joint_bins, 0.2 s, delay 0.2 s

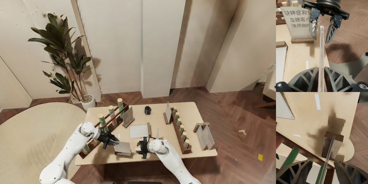R joints -63 -68 56 -108 155 -38 -72, 418 49 160, 25 63 -73, -95 3 -30, 40. L joints 9 -26 0 -79 -51 -2 -76, 425 192 226, -7 -79 -61, -100 9 0, 6. Camera -59 8 1243, 71 3 -71, 3 -100 -2

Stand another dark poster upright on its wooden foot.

128 143 124 112 114 143 137 119 132 139 127 104 115 155 173 0
